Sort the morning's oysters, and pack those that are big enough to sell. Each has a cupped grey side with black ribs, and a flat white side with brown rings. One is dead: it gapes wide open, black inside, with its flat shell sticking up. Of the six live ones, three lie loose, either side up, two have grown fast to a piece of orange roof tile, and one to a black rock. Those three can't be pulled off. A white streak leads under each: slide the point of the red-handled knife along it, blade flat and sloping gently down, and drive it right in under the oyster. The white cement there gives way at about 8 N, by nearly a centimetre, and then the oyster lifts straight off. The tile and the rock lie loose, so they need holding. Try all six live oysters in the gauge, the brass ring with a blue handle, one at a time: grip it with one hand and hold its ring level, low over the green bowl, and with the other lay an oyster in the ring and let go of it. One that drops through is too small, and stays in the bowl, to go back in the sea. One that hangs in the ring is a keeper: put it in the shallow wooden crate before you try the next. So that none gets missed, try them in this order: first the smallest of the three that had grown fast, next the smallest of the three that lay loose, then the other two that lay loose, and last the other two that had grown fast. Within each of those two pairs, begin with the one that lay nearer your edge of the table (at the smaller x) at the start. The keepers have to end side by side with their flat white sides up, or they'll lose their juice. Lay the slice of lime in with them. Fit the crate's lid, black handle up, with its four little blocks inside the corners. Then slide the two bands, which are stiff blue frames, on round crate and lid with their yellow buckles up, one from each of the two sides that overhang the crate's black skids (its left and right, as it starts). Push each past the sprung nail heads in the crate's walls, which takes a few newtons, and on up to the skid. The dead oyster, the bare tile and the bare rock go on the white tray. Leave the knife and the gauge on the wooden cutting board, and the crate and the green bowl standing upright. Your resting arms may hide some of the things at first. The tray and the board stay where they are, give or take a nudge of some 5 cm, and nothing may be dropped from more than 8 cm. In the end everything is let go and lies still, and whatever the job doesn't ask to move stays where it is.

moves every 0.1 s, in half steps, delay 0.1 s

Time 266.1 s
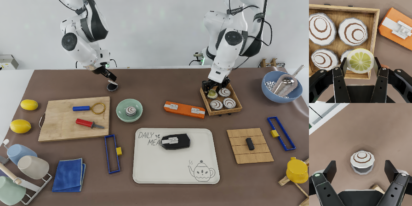C555 R441702435525591533579501438085e391587516 L580708411499600500402499479057e615588511

R508500498 L570500496498510498490
R506500498 L558502495498506498490
R504500498 L542500493496506498490
L530504491496506500490
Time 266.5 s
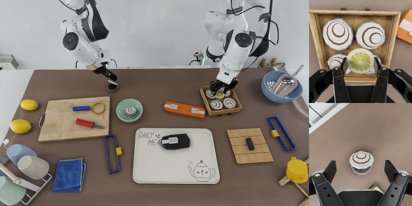C555 R442702435524591532579500439085e391587516 L589710411500600502402500482057e616588513

L520508490494506500490
L516512488494504500490
L514510488494504498490
L514510486
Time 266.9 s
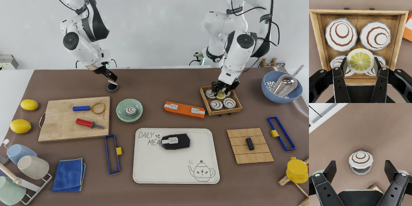C555 R442702434524592532579500439085e391587516 L591712412499600501401499483057e616588513

L514512484
L514510484
L514512482
L514512482
